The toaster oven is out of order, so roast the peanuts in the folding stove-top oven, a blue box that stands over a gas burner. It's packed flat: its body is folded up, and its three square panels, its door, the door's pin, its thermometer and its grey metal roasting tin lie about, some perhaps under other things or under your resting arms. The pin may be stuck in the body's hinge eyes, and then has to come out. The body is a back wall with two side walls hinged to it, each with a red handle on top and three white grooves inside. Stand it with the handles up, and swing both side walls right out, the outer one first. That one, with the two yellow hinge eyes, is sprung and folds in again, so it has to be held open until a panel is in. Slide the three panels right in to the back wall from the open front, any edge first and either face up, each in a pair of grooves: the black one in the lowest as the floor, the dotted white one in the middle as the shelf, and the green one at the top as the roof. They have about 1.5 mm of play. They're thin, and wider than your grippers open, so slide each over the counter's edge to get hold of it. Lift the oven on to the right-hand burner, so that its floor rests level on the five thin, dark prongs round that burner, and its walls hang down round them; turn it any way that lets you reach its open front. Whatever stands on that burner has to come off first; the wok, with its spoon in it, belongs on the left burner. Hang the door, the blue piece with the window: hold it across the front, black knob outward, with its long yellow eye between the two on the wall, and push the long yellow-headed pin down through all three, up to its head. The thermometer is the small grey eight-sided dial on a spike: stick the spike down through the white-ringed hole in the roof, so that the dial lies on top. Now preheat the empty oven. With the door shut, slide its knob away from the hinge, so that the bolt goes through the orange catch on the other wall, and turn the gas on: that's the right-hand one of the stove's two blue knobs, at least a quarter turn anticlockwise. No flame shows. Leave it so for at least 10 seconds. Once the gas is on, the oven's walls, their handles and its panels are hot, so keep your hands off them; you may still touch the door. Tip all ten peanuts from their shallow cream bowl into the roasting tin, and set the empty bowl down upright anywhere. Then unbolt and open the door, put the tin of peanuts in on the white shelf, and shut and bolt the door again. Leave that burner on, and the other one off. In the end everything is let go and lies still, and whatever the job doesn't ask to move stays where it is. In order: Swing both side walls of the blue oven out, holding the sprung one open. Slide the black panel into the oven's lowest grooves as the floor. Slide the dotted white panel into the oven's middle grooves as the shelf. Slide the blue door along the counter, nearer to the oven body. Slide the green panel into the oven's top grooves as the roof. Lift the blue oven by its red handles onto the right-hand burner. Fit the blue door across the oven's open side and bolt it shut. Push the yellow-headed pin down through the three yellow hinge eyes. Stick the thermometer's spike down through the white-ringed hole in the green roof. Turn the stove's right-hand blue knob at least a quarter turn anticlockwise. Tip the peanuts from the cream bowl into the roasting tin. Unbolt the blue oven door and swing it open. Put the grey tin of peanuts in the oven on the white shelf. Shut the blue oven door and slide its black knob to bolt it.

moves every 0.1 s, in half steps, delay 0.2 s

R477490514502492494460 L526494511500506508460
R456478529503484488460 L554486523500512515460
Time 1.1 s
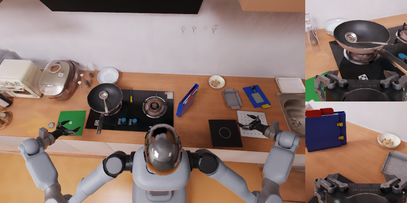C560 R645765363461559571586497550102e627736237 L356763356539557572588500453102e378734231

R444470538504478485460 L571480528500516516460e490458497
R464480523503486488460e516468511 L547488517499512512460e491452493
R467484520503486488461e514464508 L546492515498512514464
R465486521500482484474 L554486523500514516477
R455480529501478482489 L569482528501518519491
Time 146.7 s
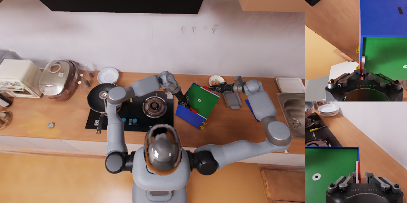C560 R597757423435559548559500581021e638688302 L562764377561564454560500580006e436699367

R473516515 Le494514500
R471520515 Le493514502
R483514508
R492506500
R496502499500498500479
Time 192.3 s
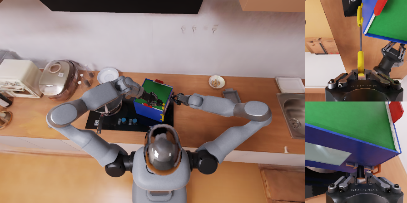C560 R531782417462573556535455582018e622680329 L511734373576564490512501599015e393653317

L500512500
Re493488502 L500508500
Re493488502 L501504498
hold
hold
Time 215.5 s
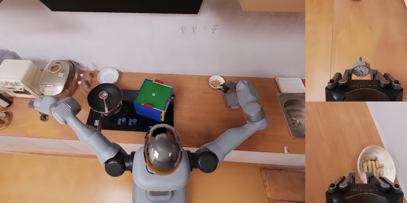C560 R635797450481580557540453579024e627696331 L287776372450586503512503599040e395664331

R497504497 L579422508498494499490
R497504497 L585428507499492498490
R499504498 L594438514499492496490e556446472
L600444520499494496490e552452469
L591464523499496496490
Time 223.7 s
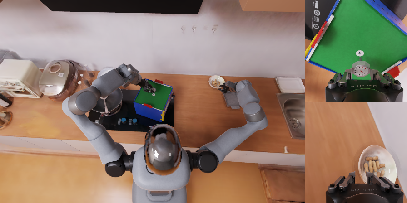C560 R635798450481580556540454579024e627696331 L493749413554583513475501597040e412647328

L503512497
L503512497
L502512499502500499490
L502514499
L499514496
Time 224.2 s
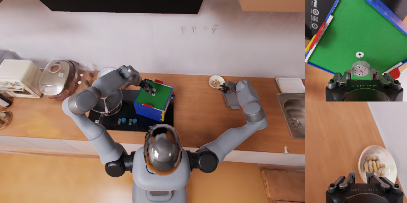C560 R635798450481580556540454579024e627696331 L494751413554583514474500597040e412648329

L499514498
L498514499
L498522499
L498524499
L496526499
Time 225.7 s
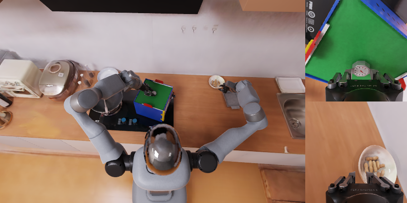C560 R635798450481580556540454579024e627696331 L494760413555582515474500597040e411651332

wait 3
L498502499499500502517
L498502499499500502517
L498500499500500500515
L498500499500500500505
hold
hold
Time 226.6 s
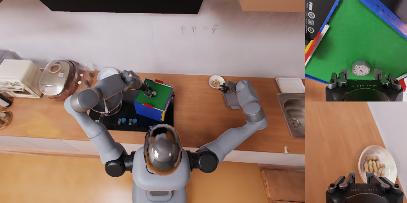C560 R635798450481580556540454579024e627696331 L494761413555582515474500597055e411651332

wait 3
L477470492
L456440486
L442446484501502502500
L438472476500506508500
L454488479498506506500
L457488476498506506500
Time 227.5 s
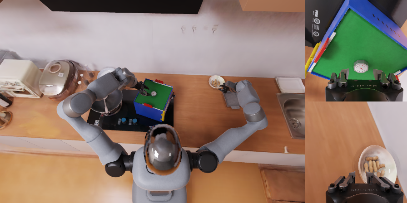C560 R635798450481580556540454579024e627696331 L482752409552584513477499597056e406648323

L446492464500508508500
L442490461500508508500
L448496454498508508500
L451500451500508508500
L452502447500508508500
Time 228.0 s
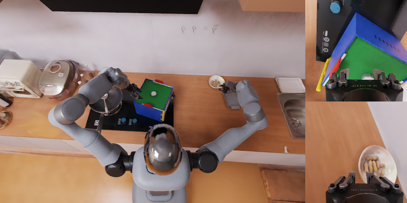C560 R635798450481580556540454579024e627696331 L469749400547588508484499599056e401646314

L455508446498508508500
L455512446498508508500
L455514446498508508500
L464530450500508508500
L469546454500510508500
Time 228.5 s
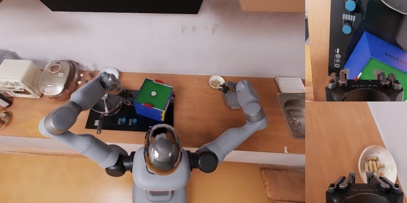C560 R635798450481580556540454579024e627696331 L456752387540592505492499600056e397645304

L473548455498510508500
L483556472498508508500
L494566484498508508500
L497572482498508508500
L499572487498508508500
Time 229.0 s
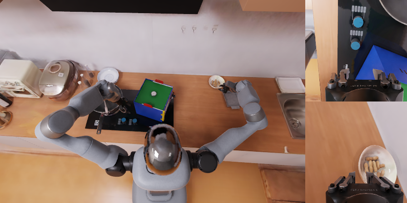C560 R635798450481580556540454579024e627696331 L449765379533595501500499600056e395646304

L505572491497508510500
L508566494498508508500
L507540496499506504500
L505534497499506504500
L506534502501506504500
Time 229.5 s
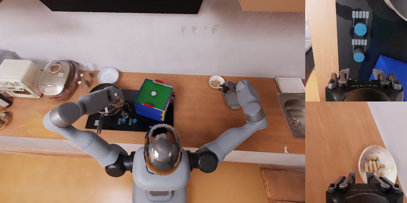C560 R635798450481580556540454579024e627696331 L449782377526597498506500600056e398648314

L506532500499504504500
L506524500
L503520503501502502500
L501518502501502502500
L504514501499504502500
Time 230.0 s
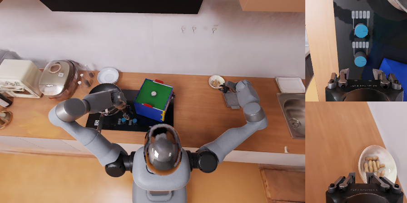C560 R635798450481580556540454579024e627696331 L450788377523597497509501600056e400650320

L504512499
L503510503
L503512503501502502500
L503510503
L504504501
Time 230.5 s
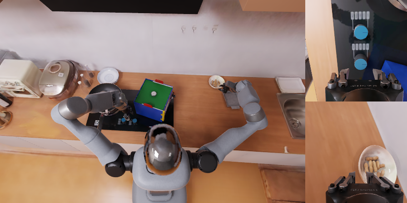C560 R635798450481580556540454579024e627696331 L450792377521598497511501599056e401651323

hold
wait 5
R495516509498500499500 L507528498
R491534516 L511556497
R486544519 L510560493
R490544520 L511550497
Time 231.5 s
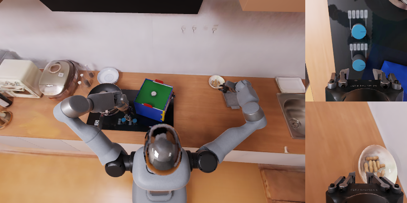C560 R634801452481581556540454579024e626698333 L452799377521598498511500599056e402653327

R493532517 L510544501
R496524515 L508540500
R498518516 L504522501
R496520513 L499506502
R496520513 L499500504500500500460
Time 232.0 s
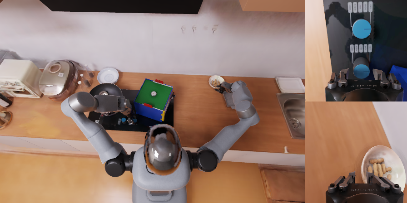C560 R632808456481581556540455580024e622704339 L454809376521598497511501599056e404659335

R496520513 L499500504500500500460
R498512508 L499500502500500500460
R501504502 L500498500500500500464
R502500501500500500476 L500498500500484500464
R500500500498500499476 L500500500500468500464
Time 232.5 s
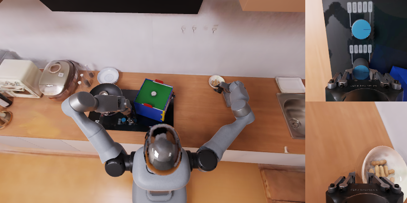C560 R631812458481581556540455580024e619708343 L454809377521598497511501599037e404660336

R498500499498500499487 L500500500500464500490
R499502498500500500495 L500498500500464500490
R499480498500500500495 L500498500500464500490
R499458498500500500495 L500500500500464500490
R499442502 L500500500500464500490
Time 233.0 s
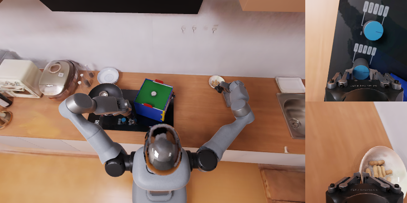C560 R631811459482581555540455580006e619707343 L454809377521598503482501598037e401660334

R499440504 L500498500500464500490
R499464502 L500498500500464500490
R499486502 L501498498500464500490
L501498498500464500490
L500498500500464500490
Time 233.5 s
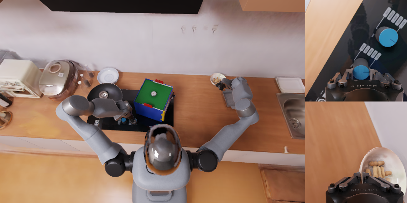C560 R631801458482581556540455580006e621701340 L453809377518598510447501585037e397662332

L500498500500464500490
L501498498500464500490
L501498498500464500490
L501498498500464500490
L501498498500464500490
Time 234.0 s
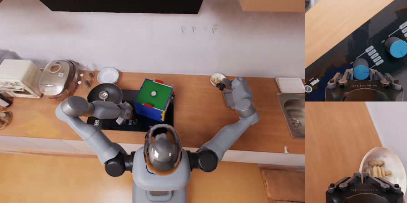C560 R631801458482581556540455580006e621701340 L453809377513598516421501561037e396663332

L501498498500464500490
L501498498500466500490
L501498498500466500490
L501498498500464500490
L502498499500464500490
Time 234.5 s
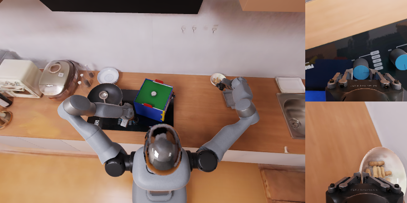C560 R631801458482581556540454579006e621701340 L452809377508598519405501530037e398664334

L502500499500464500490e497516512
L501500498500464500490e495518511
L502498499500464500490
L502498499500464500490
L502500499500464500490
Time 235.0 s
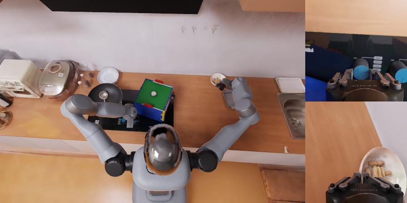C560 R631801458482581556540454579006e621701340 L452809377500598521400501496037e399666337

L502500499500464500490
L502498499500480500517
L502500499500496500517
L502500499500500500515e494506500
L501500498500500500505e492506500
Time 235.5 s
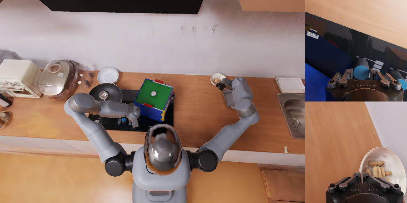C560 R631801458482581556540454579006e621701340 L452809376495598521404501473049e400668340

hold
hold
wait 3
L502470494
L503440488
L508428488
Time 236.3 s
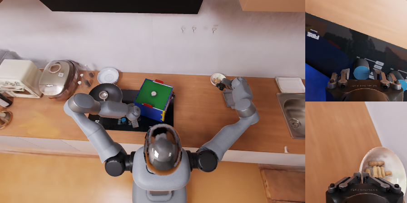C560 R631801458482581556540454579006e621701340 L452808376495598520404501473053e399668339

L505456491
L505456491
L502440484
L507432490e476484454
L504456493e481494472
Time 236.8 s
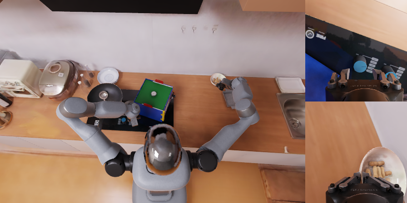C560 R631801458482581556540454579006e621701340 L453792373495598520404501473053e395661329

L504464493
L503464490
L506466493
L504474495
L501478496
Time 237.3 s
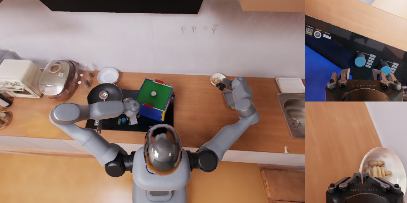C560 R631801458482581556540454579006e621701340 L454782371495598521404501473053e392658321

L501482496
L503484497
L503488497
L501488496
L501488496
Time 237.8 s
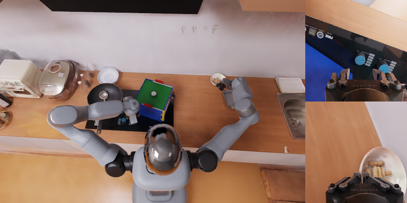C560 R631801458482581556540454579006e621701340 L454777370495598521404501473053e391656318

L501488496
L501492498
hold
hold
hold
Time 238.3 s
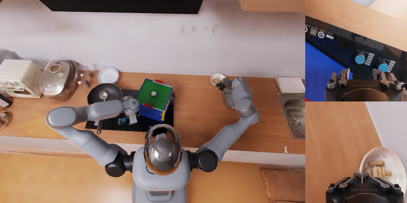C560 R631801458482581556540454579006e622700339 L454775369495598521404501473053e390656316

R519494476497500497495
R536490452493500494495
R548486441494502492495
R525494463495500495495
R520494466495500496495
R530492450493500494495
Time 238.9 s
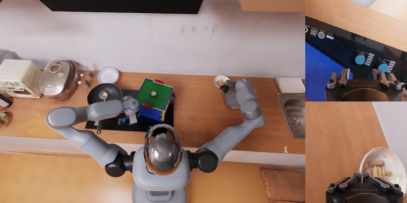C560 R639799449486584553539455581006e626696333 L454775369495598521404501473053e390656316

R546488440494502492495
R525494461
R520496464497500497495
R532496451493500494495
R546496438494502492495
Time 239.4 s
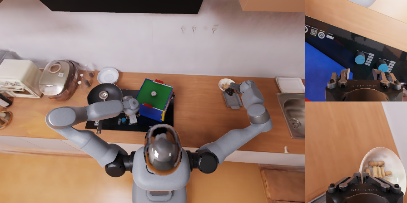C560 R646797439490586549536457583006e630692325 L454775369495598521404501473053e390656316

R525496463497500495495
R522498465495500496495
R532498451493500494495
R546500440494502492495e523504448
R525502461495502495495e516506465
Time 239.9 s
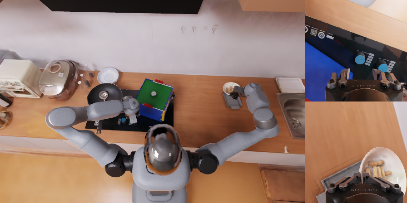C560 R654796428495589545534459584006e633689318 L454775369495598521404501473053e390656316

R519500468497502497495
R529498454495500495495
R541504443493502494495
R525504461
R518500472497500497495
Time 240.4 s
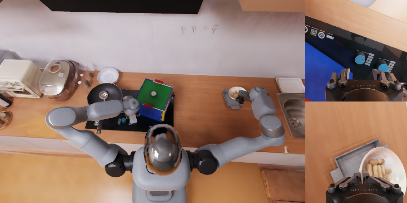C560 R665796414502591541533461586006e637690307 L454775369495598521404501473053e390656316

R521502470497500495495
R518504472497500495495
R513504477
R511502482496500499495
R511502482
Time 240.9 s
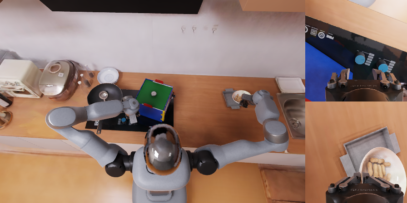C560 R670796408505592539532461587006e639691302 L454775369495598521404501473053e390656316

R512500487e503506488
R510502488499502498495
R507502490
R505500491
R507502490499500498495
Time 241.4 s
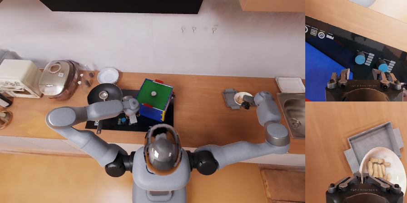C560 R672797405507592538532462587006e639692299 L454775369495598521404501473053e390656316

R504502493
hold
hold
hold
hold
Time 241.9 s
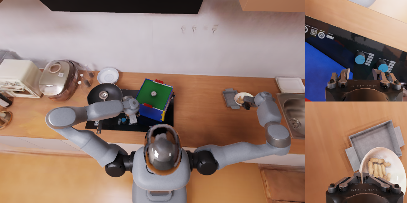C560 R673797403508593537531462587006e639691300 L454775369495598521404501473053e390656316

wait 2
R502506501493496490495
R503510503483494479495
R496506505481492478495
R496500507483492479495
R499498504482492476495
R496496505480492474495
